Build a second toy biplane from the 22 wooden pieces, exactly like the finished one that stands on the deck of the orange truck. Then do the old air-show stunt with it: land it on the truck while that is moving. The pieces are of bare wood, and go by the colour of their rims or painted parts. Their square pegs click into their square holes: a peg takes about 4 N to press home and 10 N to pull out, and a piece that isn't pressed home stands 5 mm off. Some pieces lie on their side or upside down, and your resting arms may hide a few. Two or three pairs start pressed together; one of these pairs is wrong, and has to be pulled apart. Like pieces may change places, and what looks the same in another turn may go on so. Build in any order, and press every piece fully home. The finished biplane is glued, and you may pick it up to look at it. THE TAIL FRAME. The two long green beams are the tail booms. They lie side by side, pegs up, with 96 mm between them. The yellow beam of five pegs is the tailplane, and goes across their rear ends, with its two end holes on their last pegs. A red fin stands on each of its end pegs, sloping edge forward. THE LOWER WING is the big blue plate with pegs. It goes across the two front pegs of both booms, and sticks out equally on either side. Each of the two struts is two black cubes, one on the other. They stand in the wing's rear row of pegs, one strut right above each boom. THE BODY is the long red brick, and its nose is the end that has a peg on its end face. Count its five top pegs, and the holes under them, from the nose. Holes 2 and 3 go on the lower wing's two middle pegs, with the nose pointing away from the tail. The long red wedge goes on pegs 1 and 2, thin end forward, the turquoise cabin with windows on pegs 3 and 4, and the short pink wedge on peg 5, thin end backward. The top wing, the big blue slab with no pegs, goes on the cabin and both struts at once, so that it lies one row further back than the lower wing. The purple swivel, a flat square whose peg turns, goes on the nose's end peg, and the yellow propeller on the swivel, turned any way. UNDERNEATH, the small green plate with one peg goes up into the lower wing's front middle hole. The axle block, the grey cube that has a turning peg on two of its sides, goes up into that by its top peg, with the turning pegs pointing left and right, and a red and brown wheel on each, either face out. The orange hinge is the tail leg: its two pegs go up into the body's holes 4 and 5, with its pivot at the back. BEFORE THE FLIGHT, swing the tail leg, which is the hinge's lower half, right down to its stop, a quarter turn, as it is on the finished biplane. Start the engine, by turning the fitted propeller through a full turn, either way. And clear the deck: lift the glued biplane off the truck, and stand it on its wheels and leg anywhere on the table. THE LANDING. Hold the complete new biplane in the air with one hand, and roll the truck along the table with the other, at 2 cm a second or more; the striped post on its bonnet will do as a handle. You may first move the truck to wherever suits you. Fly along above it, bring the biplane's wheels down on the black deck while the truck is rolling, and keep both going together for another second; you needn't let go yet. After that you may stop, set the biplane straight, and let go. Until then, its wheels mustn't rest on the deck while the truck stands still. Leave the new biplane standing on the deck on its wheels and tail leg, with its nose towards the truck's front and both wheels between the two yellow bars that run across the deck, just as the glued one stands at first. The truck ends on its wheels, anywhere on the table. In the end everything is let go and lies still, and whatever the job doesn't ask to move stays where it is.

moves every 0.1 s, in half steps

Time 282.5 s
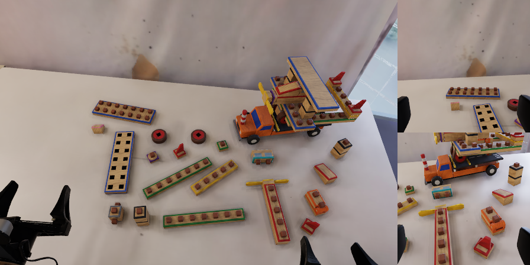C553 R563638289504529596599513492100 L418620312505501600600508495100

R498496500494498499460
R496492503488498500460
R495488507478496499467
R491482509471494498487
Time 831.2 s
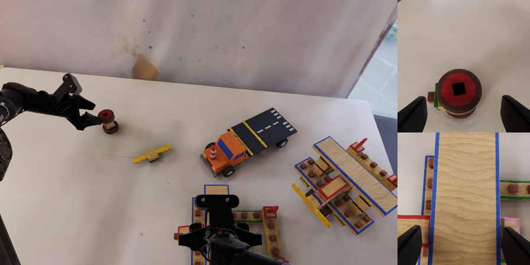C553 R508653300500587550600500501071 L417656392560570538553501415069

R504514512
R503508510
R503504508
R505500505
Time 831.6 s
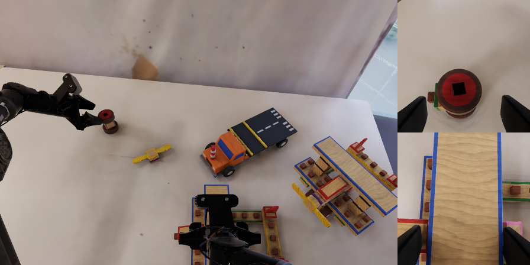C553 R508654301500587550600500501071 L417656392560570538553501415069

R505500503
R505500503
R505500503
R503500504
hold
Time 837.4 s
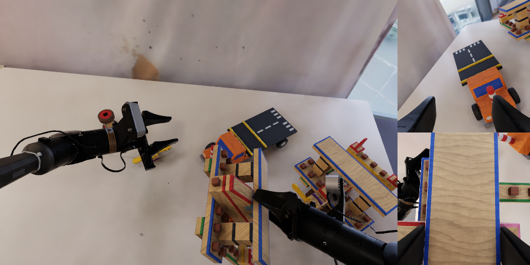C553 R528622304429536560541591494063 L483626351586530540529537412052

L541510400477534493500
L537510404479532493500
L533510401477532495500
L529510399475532495500
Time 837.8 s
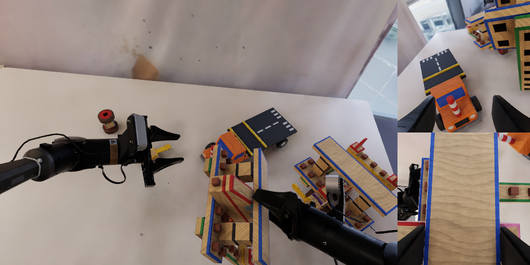C553 R528622304429536560541591494063 L487628338592532524516527405052

L525510404475530495500
L523512400475532497500
L520512396473532498500
L517510403476530499500
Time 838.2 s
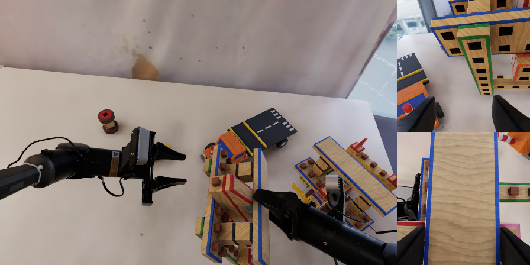C553 R528622304429536560541591494063 L490629326594533509504517402052

L514508409476528499500
L509508420478524501500
L509506430480520501500
L508506438484518500500
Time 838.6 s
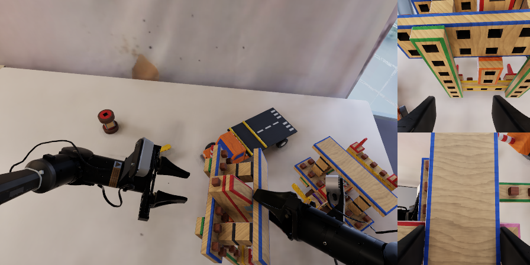C553 R528622304429536560541591494063 L492631315594534494492506401052

L506502453488514500500
L511502462490510497500
L516504468492508497500
L518504471492508499500
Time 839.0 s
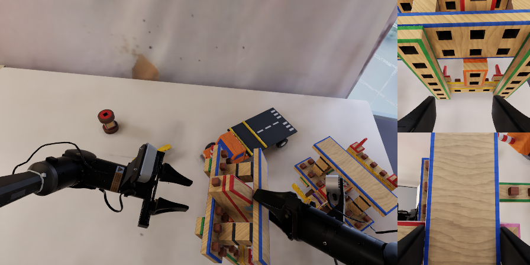C553 R528622304429536560541591494063 L493631311593534490488504401052

L519504477494506499500
L520506481494504499500
L520508485494502499500
L517506490494500497500
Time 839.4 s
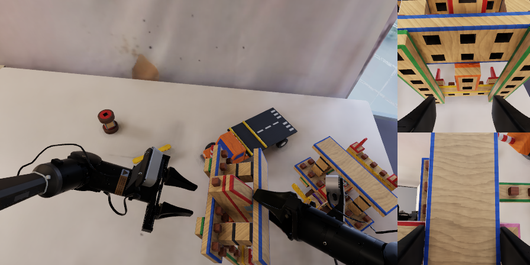C553 R528622304429536560541591494063 L495632308593534487485503401052

L511506492494500497500
L505504493494500499500
L503506492
L503506490
L503504490
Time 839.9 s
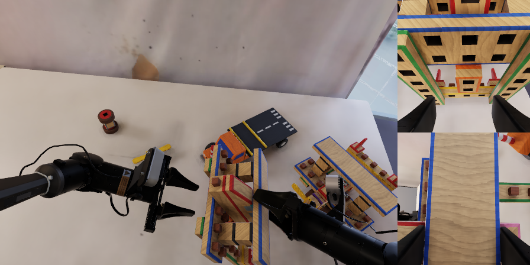C553 R528622304429536560541591494063 L496632308593534488486502401052

L503504492
L503502495
L501500496
hold
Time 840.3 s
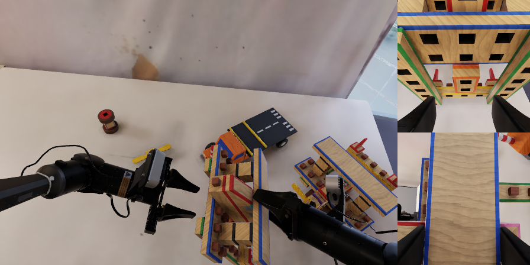C553 R528622304429536560541591494063 L496633308593534487486501401052

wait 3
L517502494500500498494
L533504489500500498494
L529504492
L528510500
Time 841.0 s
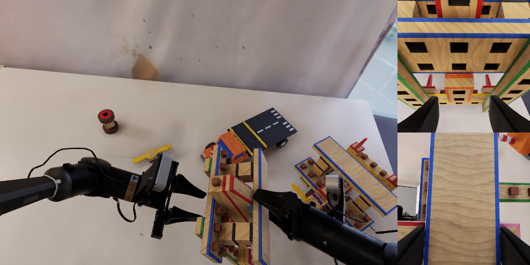C553 R528622304429536560541591494063 L500633305594532485485499401047

L527512504
L527512504
L523506507
L519504507
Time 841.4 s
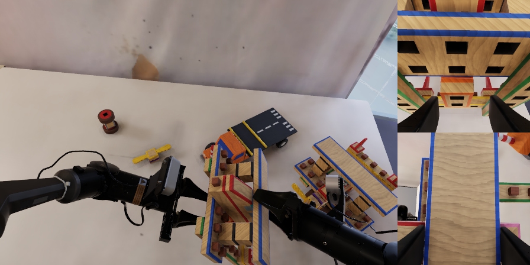C553 R528622304429536560541591494063 L504635304593533485485498401047

L519502509
L519504507
L519504507
L517504508
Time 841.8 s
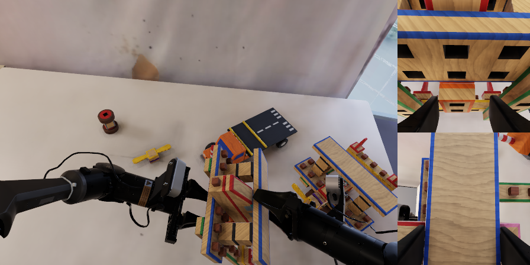C553 R528622304429536560541591494063 L506636304593533485485498401047

L514500510
L507498509
L503498510
L503498510
L503498510
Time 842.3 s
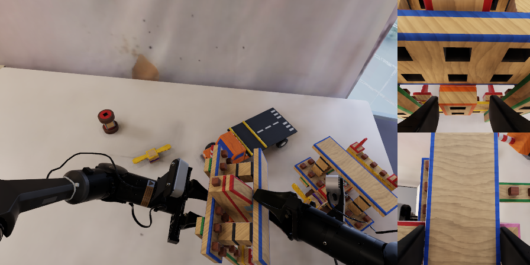C553 R528622304429536560541591494063 L508636304593533486485498401047

L503498510
L503500506
hold
hold
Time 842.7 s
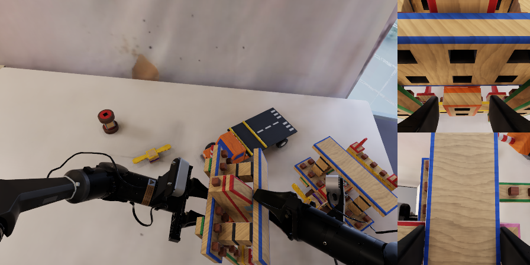C553 R528622304429536560541591494063 L508636305593533487486500401047

hold
L500498502500500500495
L500498502498500500495
L498500502498500500495
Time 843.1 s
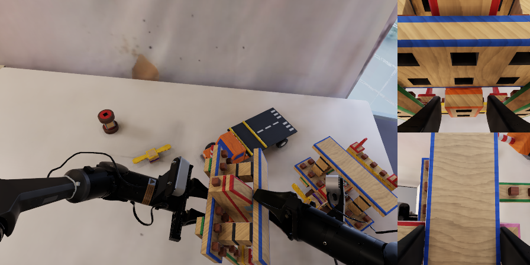C553 R528622304429536560541591494063 L508636305593533487486501401042

L498502500498500500495
L498502500498500500495
L498500500500500500495
L498500500500500500495
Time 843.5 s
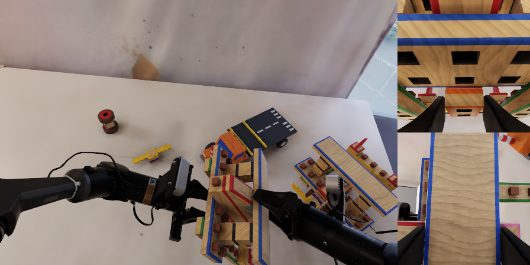C553 R528622304429536560541591494063 L508636305593533487486501401034

L498500500500500500495
L498500500500500500495
L498500498500500500495
L500500498500500500495
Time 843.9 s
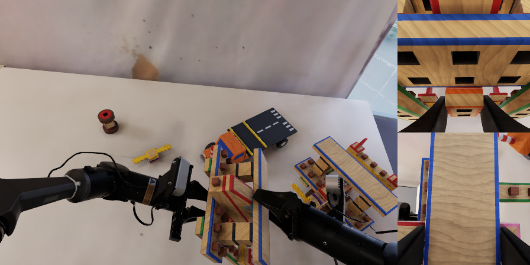C553 R528622304429536560541591494063 L508636305593533487486501401031

L500500498500502500495
L500500498500500500508
hold
R502496502 L498506498
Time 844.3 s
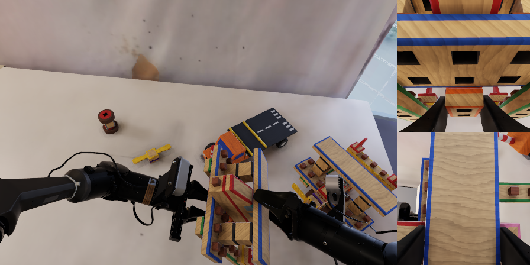C553 R528622304429536560541591494063 L508636305593533487486500401031

R503494504500502502490 L494512499499500504500
R503490506503504504490 L490524499499500506500
R503484508503504504490 L486534500497500510500
R503484508503504504490 L484536500497500508500
R501484508503504506490 L482540500497498506500
R501482508505504505490 L478548501497498508500
R501480508505504505490 L476556501499498510500
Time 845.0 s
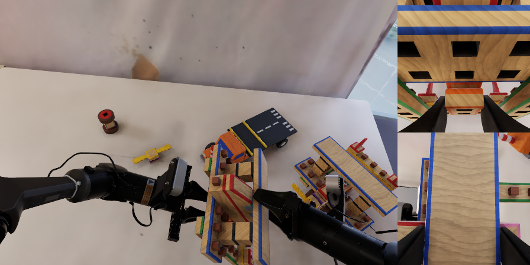C553 R528621304429536560541591494063 L507637305594532487486500401031

R501484506505502503490 L478556503499498510500
R501490504 L482552502501500506500
R501488504 L486552502499500506500
R499486506503502506490 L488556502499498508500
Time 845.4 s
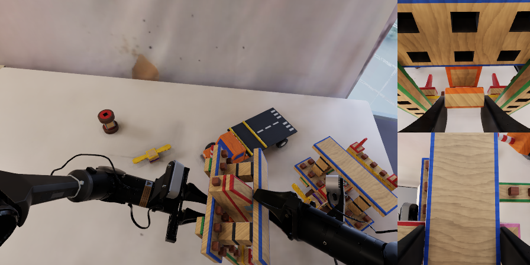C553 R528622304429536560541591494063 L506640306594530486485501401031

R499484504503502508490 L490560499499498510500
R496482503503502508490 L492564497497498510500
R494480501503500510490 L493566495497500510500
R492478499501500510490 L495566493498500512500
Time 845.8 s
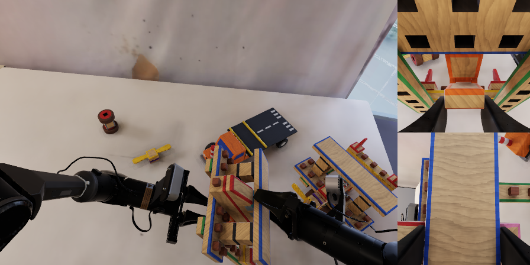C553 R528622304429537561543590495063 L506644306595529487486501401031

R490476497502498512490 L499562494500500512500
R489476495502498512490 L503556492499500510500
R487478496502498512490 L509554491499500508500
R485478494500496512490 L513552488499502508500
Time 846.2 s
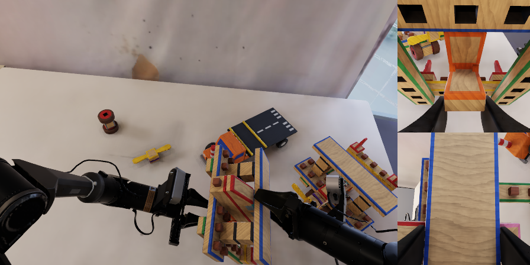C553 R529622305430537561543590495063 L507648307595529487486501401031

R487480494497498510490 L516550486499502508500
R489484495497498510490 L520546485499502508500
R491484495497500510490 L520538485501502508500
R489482495497500510490 L516530488501504506500
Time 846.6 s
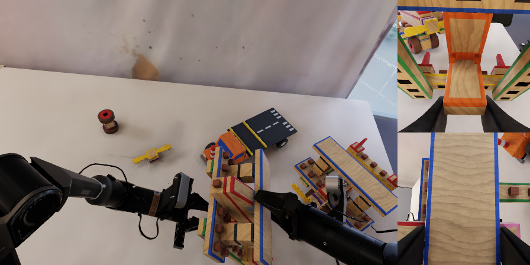C553 R529623304430538561545589495063 L509653306594531488488499401031

R489480495498498512490 L514526488501504506500
R490480497498498512490 L514522488503504506500
R489478495500498512490 L513518488503504506500
R487478496500498512490 L509514489503504504500
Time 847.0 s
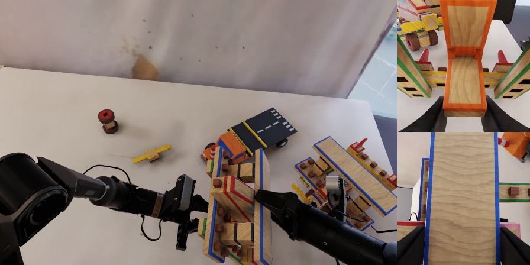C553 R529623304430538561544590494063 L510655306594532488487499401031

R492486497499498508490 L503508490
R496492499501500504490 L497504492
R498500498500500498490 L493502495
L493502495
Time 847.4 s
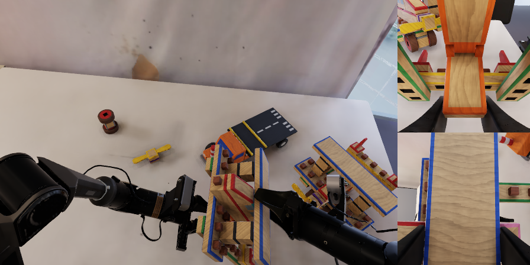C553 R528622304429536560541591494063 L510655305594532487487499401031

L493502495
L495504495
R502504498 L495506495
R502504498 L497506494
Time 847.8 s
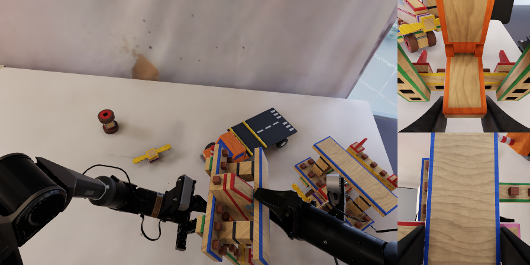C553 R528621304429536560541591494063 L510655305594532487486500401031

R502504498 L497506494
R502504500 L495506497
R502506500 L495506497
R502504500 L498506498
R502504500 L498504498
R502504502 L498504498
R502504502 L498504500
R502504502 L498504500
R502504502
R502504502
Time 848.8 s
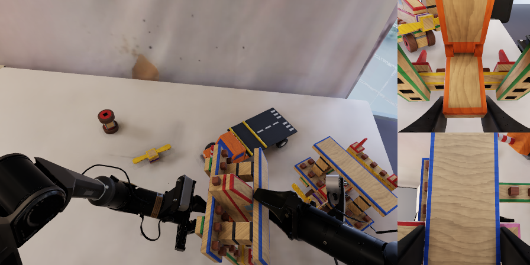C553 R528621304429536560541591494063 L510655305594532486486500401031

R502502502
R496492499501500506490 L494504499498500502500
R490480497502498512490 L486504500499500506500
R485474496502496514490 L490508499
R483468496502496518490 L496510501
R492480499501498510490 L504512499
